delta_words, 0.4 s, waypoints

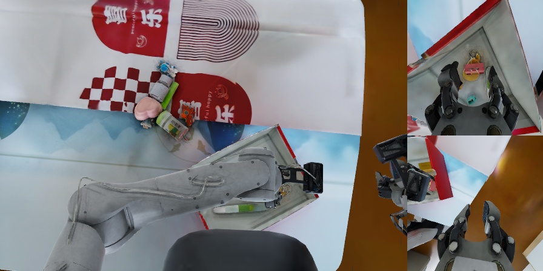R 398 1095 128, -18 86 47, 93 0 36, 30. L 178 1231 107, 30 95 -2, -4 -1 -100, 62. Camera 1287, 0 98 19, 100 0 0

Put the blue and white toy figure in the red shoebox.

R left 1 tipaway 0 open 1 L left 20 up 70 away 10 tipnear 4 ccw 22 tipleft 1 close 23
